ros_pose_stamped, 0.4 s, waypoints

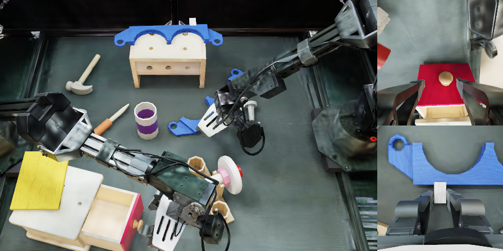R 47 -96 20, 18 20 -96, 71 -70 -1, 17. L -232 57 81, 11 47 -88, -96 29 3, 48. Camera -500 -11 857, 55 -3 -84, -2 -100 2
right_pose: {position: {x: 0.0472, y: -0.0961, z: 0.0203}, orientation: {x: -0.915, y: -0.380, z: -0.120, w: 0.057}}
right_gripper: {position: 0.0174}
left_pose: {position: {x: -0.2317, y: 0.0571, z: 0.0814}, orientation: {x: -0.575, y: 0.779, z: 0.161, w: 0.190}}
left_gripper: {position: 0.0483}

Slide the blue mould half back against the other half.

right_pose: {position: {x: 0.0472, y: -0.0960, z: 0.0202}, orientation: {x: -0.915, y: -0.381, z: -0.120, w: 0.057}}
right_gripper: {position: 0.0000}
left_pose: {position: {x: -0.1784, y: 0.0842, z: 0.1318}, orientation: {x: -0.575, y: 0.789, z: 0.164, w: 0.140}}
left_gripper: {position: 0.0498}
